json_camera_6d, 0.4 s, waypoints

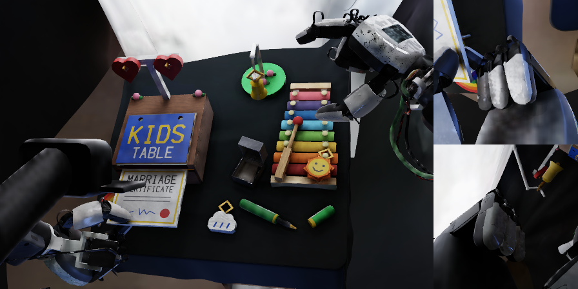R 153 -105 671, -82 25 51, 23 97 -9, 100, tips 7 128 76, 5 2 82, 17 73 10, 36 72 1, 51 71 -11. L -158 130 774, 43 -58 70, 8 79 61, 5, tips 38 -86 69, 37 -53 72, 22 -73 14, 35 -72 0, 48 -70 -14. Camera 724, -22 -55 -80
{"right": {"position": [0.153, -0.105, 0.671], "rotation": [0.521, -0.043, 0.853, 0.232, 0.968, -0.092], "gripper": 0.100, "thumb": [0.007, 0.128, 0.076], "index": [0.005, 0.002, 0.082], "middle": [0.017, 0.073, 0.010], "ring": [0.036, 0.072, 0.001], "little": [0.051, 0.071, -0.011]}, "left": {"position": [-0.158, 0.130, 0.774], "rotation": [0.901, 0.200, -0.384, 0.082, 0.792, 0.605], "gripper": 0.005, "thumb": [0.038, -0.086, 0.069], "index": [0.037, -0.053, 0.072], "middle": [0.022, -0.073, 0.014], "ring": [0.035, -0.072, 0.000], "little": [0.048, -0.070, -0.014]}}

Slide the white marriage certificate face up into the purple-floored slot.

{"right": {"position": [0.153, -0.105, 0.671], "rotation": [0.521, -0.043, 0.853, 0.232, 0.968, -0.092], "gripper": 0.100, "thumb": [0.007, 0.128, 0.076], "index": [0.005, 0.002, 0.082], "middle": [0.017, 0.073, 0.010], "ring": [0.036, 0.072, 0.001], "little": [0.051, 0.071, -0.011]}, "left": {"position": [-0.160, 0.110, 0.786], "rotation": [0.907, 0.194, -0.374, 0.082, 0.790, 0.608], "gripper": 0.000, "thumb": [0.038, -0.086, 0.069], "index": [0.037, -0.053, 0.072], "middle": [0.022, -0.073, 0.014], "ring": [0.035, -0.072, 0.000], "little": [0.048, -0.070, -0.014]}}
